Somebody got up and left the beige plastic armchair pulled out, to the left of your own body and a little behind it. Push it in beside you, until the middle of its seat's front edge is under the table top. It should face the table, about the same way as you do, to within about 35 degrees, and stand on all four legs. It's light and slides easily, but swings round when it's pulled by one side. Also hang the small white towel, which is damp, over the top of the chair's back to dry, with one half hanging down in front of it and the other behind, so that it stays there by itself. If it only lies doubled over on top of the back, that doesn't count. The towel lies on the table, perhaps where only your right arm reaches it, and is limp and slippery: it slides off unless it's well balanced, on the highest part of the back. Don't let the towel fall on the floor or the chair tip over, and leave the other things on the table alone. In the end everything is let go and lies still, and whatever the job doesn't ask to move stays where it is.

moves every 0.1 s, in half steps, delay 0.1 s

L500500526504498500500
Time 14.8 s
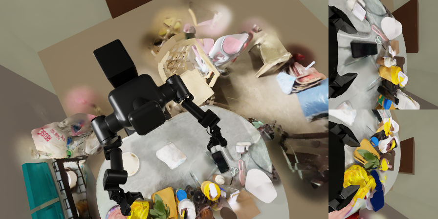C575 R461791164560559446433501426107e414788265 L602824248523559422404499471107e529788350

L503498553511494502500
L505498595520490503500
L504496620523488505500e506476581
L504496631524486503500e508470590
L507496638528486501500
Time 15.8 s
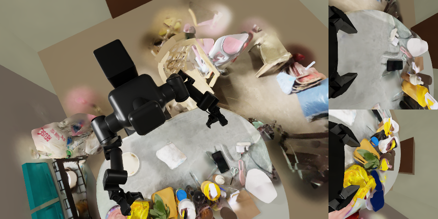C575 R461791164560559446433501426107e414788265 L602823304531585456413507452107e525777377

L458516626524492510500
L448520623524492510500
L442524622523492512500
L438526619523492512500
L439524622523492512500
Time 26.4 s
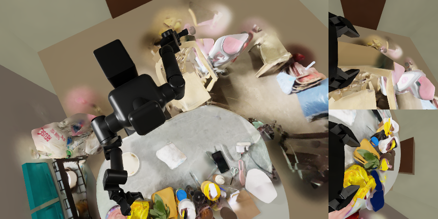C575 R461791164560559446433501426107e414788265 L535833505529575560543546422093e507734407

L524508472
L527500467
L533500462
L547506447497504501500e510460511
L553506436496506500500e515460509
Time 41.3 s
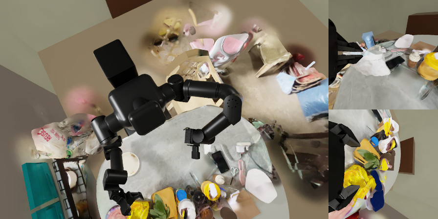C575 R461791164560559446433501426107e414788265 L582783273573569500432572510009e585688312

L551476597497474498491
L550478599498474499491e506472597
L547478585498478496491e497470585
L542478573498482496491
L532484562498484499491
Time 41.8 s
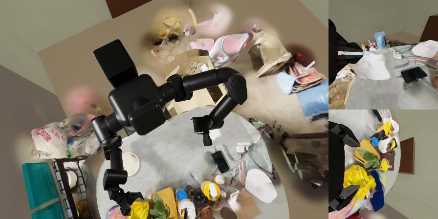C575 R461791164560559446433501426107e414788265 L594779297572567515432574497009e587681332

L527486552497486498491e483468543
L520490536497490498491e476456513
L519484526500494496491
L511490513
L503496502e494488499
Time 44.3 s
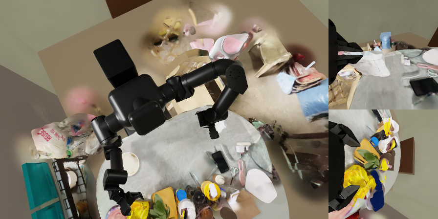C575 R461791164560559446433501426107e414788265 L598777306572567521434574490009e583675340

hold
hold
hold
hold
hold
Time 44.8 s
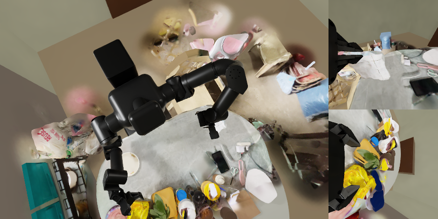C575 R461791164560559446433501426107e414788265 L598777306572567521434574490009e583675340

hold
hold
hold
hold
hold
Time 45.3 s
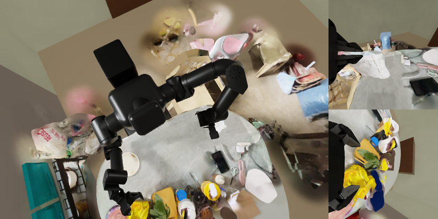C575 R461791164560559446433501426107e414788265 L598777306572567521434574490009e583675340

hold
hold
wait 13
L504498517500498500491
L510494534501496498491
L516492559503490499491e469460523
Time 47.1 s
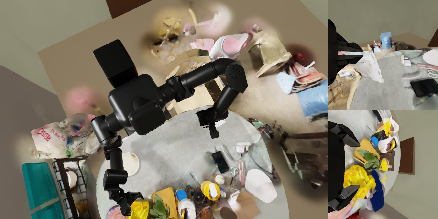C575 R461791164560559446433501426107e414788265 L599776309572566521434575490009e581673343

L519488575501488498491e457446528
L531476599503486495491
L532476616501482498491
L533474621501482498491
L532472623502480497491e432460564
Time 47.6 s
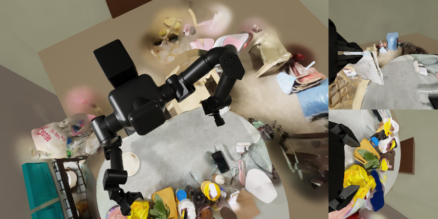C575 R461791164560559446433501426107e414788265 L606772334569566531436575483009e570663355

L521472623502478497491
L510474621502476497491
L498478614504470498491
L491480607503464499491
L487482602503464499491
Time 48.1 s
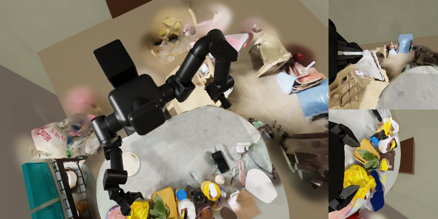C575 R461791164560559446433501426107e414788265 L608767363561564547442576471009e556656366

L481480603504464498491
L478482604503464499491
L479482602503464499491
L475482602504464500491
L471482602504464500491
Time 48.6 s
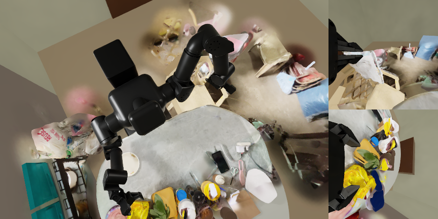C575 R461791164560559446433501426107e414788265 L602763389543562565454577456009e548653368

L464484600503464499491
L458488599503464499491
L448490597500464500491
L439492596499464502491
L431494594499464502491
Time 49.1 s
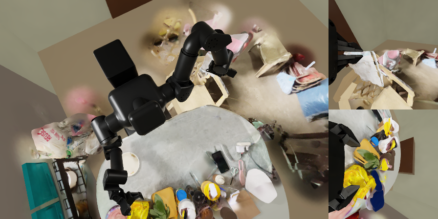C575 R461791164560559446433501426107e414788265 L591760413520562576470577444009e543652371

L426498591499464502491
L421498590499464502491
L421498590499464502491
L422498588497464501491
L422498588496464502491e504508509
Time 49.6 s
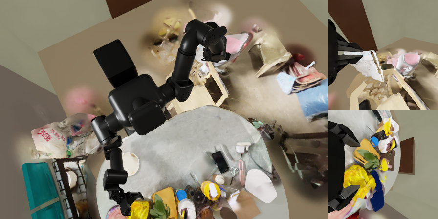C575 R461791164560559446433501426107e414788265 L572760435495564576488575435009e539653375

L422496588498464503491e513510510
L423494591501464503491
L421498590501464503491
L421500587498464503491
L429510578498464503491
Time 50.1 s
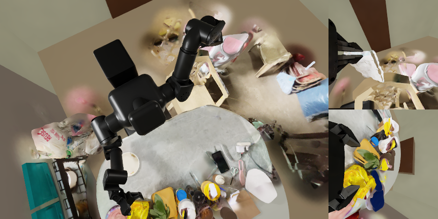C575 R461791164560559446433501426107e414788265 L552760457470566568508573432009e541658380

L437518572499464502491
L450546554496476502491
L462566543497486501491
L480590518494492499491
L492600502494496499491
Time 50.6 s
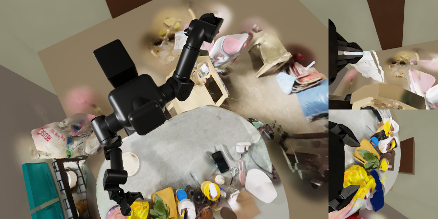C575 R461791164560559446433501426107e414788265 L541772470457568559521572434009e546670390

L499594494494498499491e525556527
L500584493e525550520
L499564497497500501491
L499556497
L500540500
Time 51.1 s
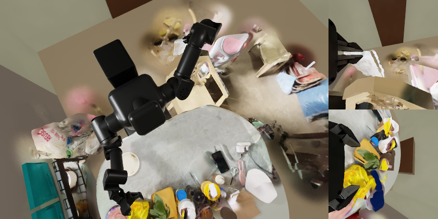C575 R461791164560559446433501426107e414788265 L541790469458570557523569431009e549681396

L499532497497500501491
L500516500
L499504502
hold
hold
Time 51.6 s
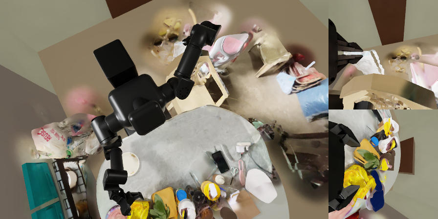C575 R461791164560559446433501426107e414788265 L542795469458571556523568430009e551685397

hold
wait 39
L506504494500500504491
L512506488502502508491
L522510483504504517491
L525514478503504523491
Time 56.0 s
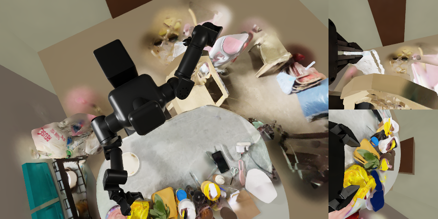C575 R461791164560559446433501426107e414788265 L543796467453567557518571432009e555688396

L532518478503504523491
L532516478503504523491
L531516479500506523491
L531520479495506523491
L527518483495504520491
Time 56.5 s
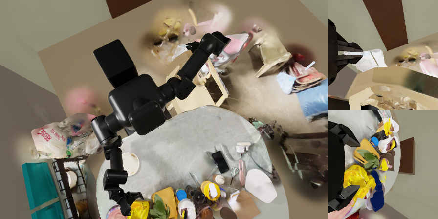C575 R461791164560559446433501426107e414788265 L550800461441556559500572431009e567700391

L523516486497502517491
L519514488497502512491
L515512491498502508491
L508506495
L504504498
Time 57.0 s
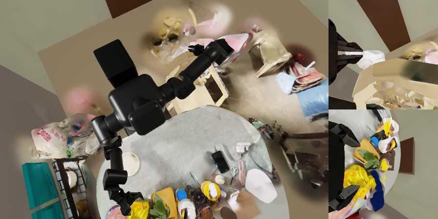C575 R461791164560559446433501426107e414788265 L553802459437551558491570429009e574709387

hold
hold
hold
hold
hold
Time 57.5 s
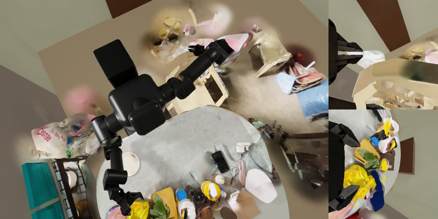C575 R461791164560559446433501426107e414788265 L553802459437551558491570429009e574709387

hold
hold
hold
hold
hold
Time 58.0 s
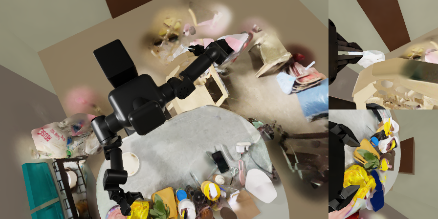C575 R461791164560559446433501426107e414788265 L554802459437551558492570429009e574709387

hold
hold
hold
hold
hold
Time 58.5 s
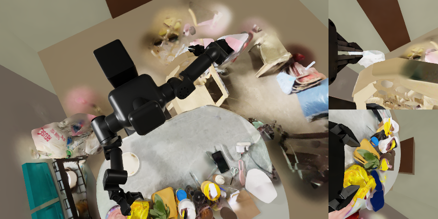C575 R461791164560559446433501426107e414788265 L554802459437551558492570429009e574709387

hold
hold
hold
hold
L497500501497498493491
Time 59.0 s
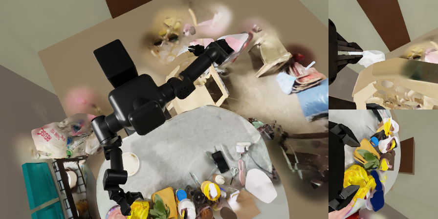C575 R461791164560559446433501426107e414788265 L554802459437551558492570429009e573707388

L496500500496498488491
L492498498491496476491
L490500494488494469491
L488498493487490468491
L492500490487492468491
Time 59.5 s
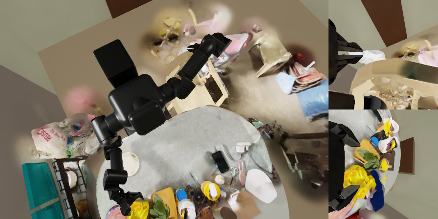C575 R461791164560559446433501426107e414788265 L552803458447568551508564424009e564697393

L493500493487494468491
L491500492487492468491
L491500492487492468491
L491500492487492468491
L491500492487492468491
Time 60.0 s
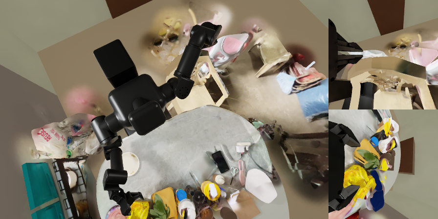C575 R461791164560559446433501426107e414788265 L550803456466586539530549418009e547685399

L490500494487492468491
L490498494489494472491
L490498496491494476491
L493500496493496484491e468488502
L495500497496496488491e478492501
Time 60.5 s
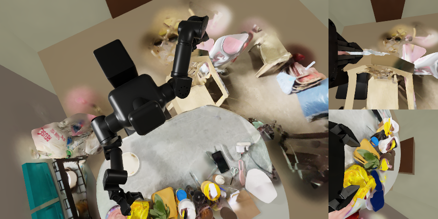C575 R461791164560559446433501426107e414788265 L548803455485595529543533416009e533680401

L497498498499498494491
L497498501
hold
hold
hold
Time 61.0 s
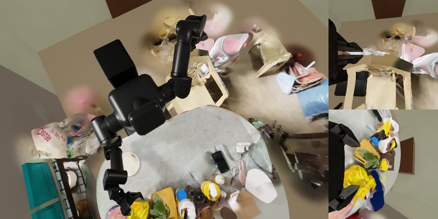C575 R461791164560559446433501426107e414788265 L548803455487595528545531416009e533680401

L502504497504500505491
L505508496510500511491
L509516489517502518491
L511520486521504523491
L517522480520504524491
L516522482522504525491
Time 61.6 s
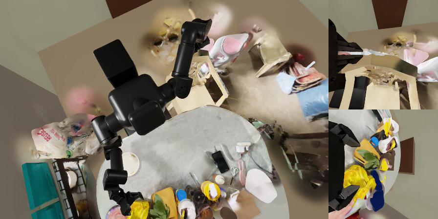C575 R461791164560559446433501426107e414788265 L549806453474587541539549422009e540683401

L515522483522506525491
L515522483522504525491
L517526484524504522491
L519530481526508518491
L514530481525508520491
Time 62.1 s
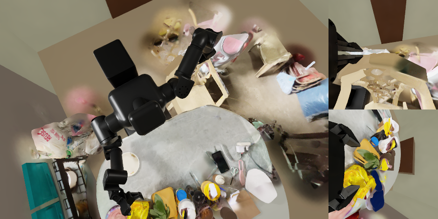C575 R461791164560559446433501426107e414788265 L553812450458565563522575437009e558696397

L512532477525506520491
L513536482525506517491
L512540484523506516491
L511546490520506513491
L510552492516506508491
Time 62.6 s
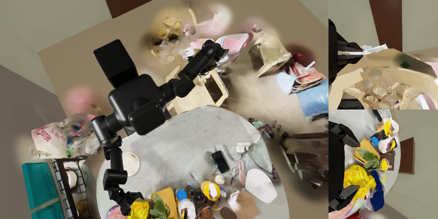C575 R461791164560559446433501426107e414788265 L554821445451543576508589455009e573713387

L509548496513506506491
L510540499513506506491
L509538496509506505491
L508536495507508504491
L495522504507502504491
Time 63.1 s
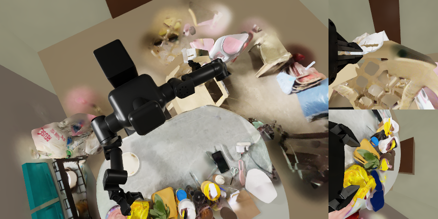C575 R461791164560559446433501426107e414788265 L557832442453535581505593463009e583730372

L488506516507500504491
L492498516506500501491
L496496510
L499498506
hold
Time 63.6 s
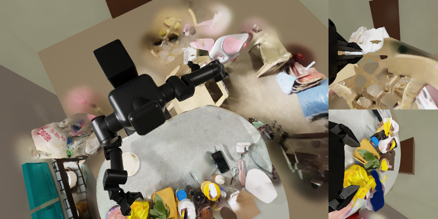C575 R461791164560559446433501426107e414788265 L556833444452531582503594466009e582734372

hold
hold
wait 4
L501502498
L502504497
hold
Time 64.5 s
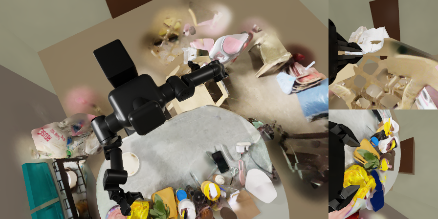C575 R461791164560559446433501426107e414788265 L556833444452531582503594467009e582735372

hold
hold
hold
L498500499490498496491
L498500499482498491491
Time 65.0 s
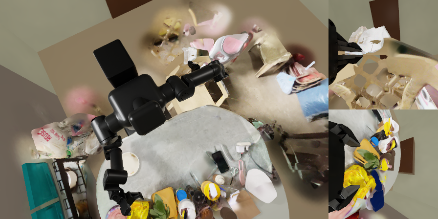C575 R461791164560559446433501426107e414788265 L556834444452534581504593464009e582732373

L500496500473496486491
L501498498467494482491
L503496499465492481491
L502494501465492481491
L500492504467494482491
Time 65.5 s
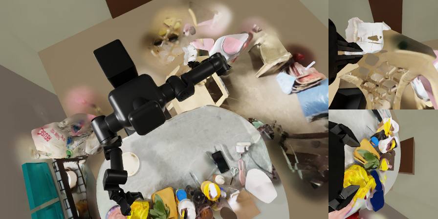C575 R461791164560559446433501426107e414788265 L557835443457564564520576438009e581720378

L497490505470494484491
L496490507475494487491
L495492509480496490491
L495492509491498495491
L495492509
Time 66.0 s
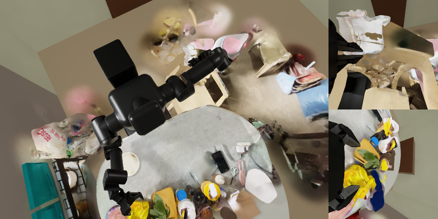C575 R461791164560559446433501426107e414788265 L557835442463580547530558424009e580713380

L494494506
L494494506
L496496507
L497496505
L498498503
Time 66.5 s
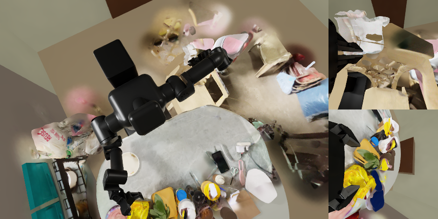C575 R461791164560559446433501426107e414788265 L556834443463580547531558424009e580712380

hold
hold
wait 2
L500500500509502505491
L499500502520504510491
L503506495528506515491
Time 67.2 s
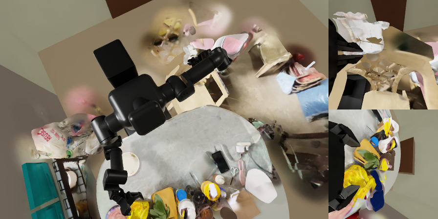C575 R461791164560559446433501426107e414788265 L556833445460574554527565429009e580715380

L504508490533506518491
L506510490535506519491
L506510490535506519491
L506512490535506519491
L507514488533508518491
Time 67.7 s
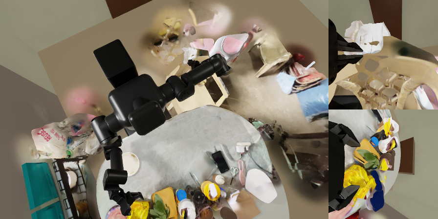C575 R461791164560559446433501426107e414788265 L555831446452541578509590458009e581727376

L506516487527506514491
L505514489522504511491
L499508494515502509491
L495506497512502507491
L499506497505500503491
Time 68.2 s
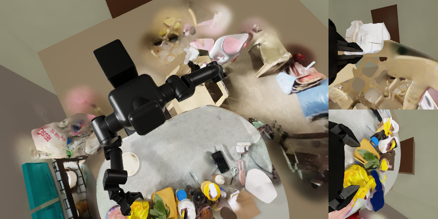C575 R461791164560559446433501426107e414788265 L556832445453519586497597477009e580739373

L500510493
L500506496
L501506494
L502506492
L501506494
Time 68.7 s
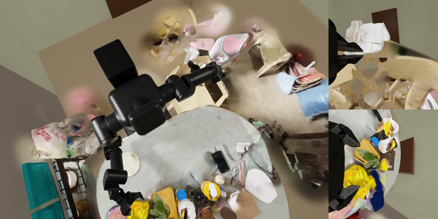C575 R461791164560559446433501426107e414788265 L556833445452519586497597477009e579741373

L500504496
L502502497
hold
hold
hold
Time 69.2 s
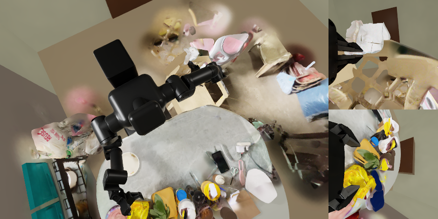C575 R461791164560559446433501426107e414788265 L556833444452519586497597476009e580739373

hold
L500490500
L497482501497500498491
L496468502493500496491
L496456502493498496491
L493442503491498495491
L491434504489498495491
